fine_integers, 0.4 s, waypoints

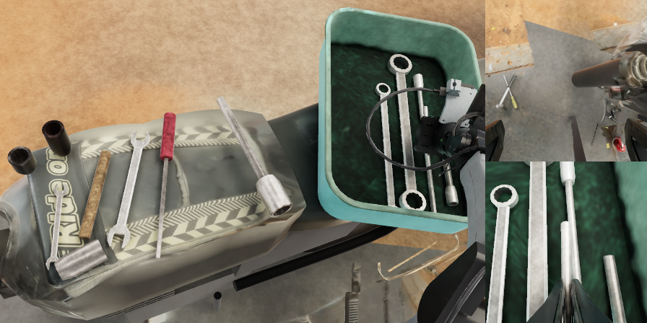R 388 -578 50, 60 -28 -75, -38 -92 4, 9. L 280 358 168, 46 1 -89, -1 -100 -1, 98. Camera 60 -7 752, 42 -24 -88, -26 -96 13
38750,-57801,5038,27321,-5242,10264,892,28043,35794,16831,-30414,227,-7390,9820

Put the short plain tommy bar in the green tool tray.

38890,-57108,2948,27822,-5185,10331,0,28045,35785,16836,-30418,219,-7395,9820
